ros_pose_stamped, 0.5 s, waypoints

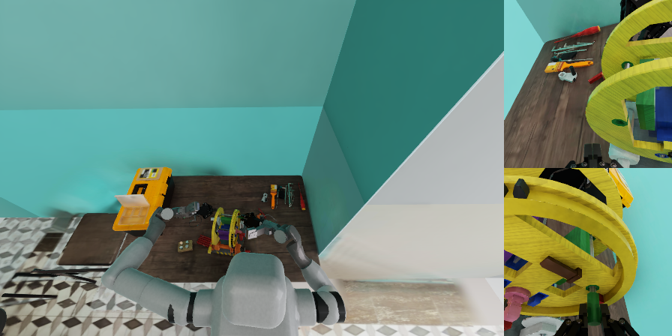R 422 63 187, 48 81 -35, 69 -10 72, 14. L 475 228 179, 27 -87 -40, -94 -15 -31, 0. Camera -48 -1 1192, 64 1 -77, 0 -100 -1
right_pose: {position: {x: 0.4218, y: 0.0631, z: 0.1874}, orientation: {x: -0.474, y: -0.669, z: -0.570, w: 0.048}}
right_gripper: {position: 0.0137}
left_pose: {position: {x: 0.4749, y: 0.2281, z: 0.1786}, orientation: {x: 0.578, y: -0.607, z: 0.488, w: 0.243}}
left_gripper: {position: 0.0000}

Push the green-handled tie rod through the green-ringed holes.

right_pose: {position: {x: 0.4233, y: 0.0696, z: 0.1872}, orientation: {x: -0.475, y: -0.668, z: -0.571, w: 0.047}}
right_gripper: {position: 0.0000}
left_pose: {position: {x: 0.4750, y: 0.2280, z: 0.1789}, orientation: {x: 0.578, y: -0.607, z: 0.488, w: 0.243}}
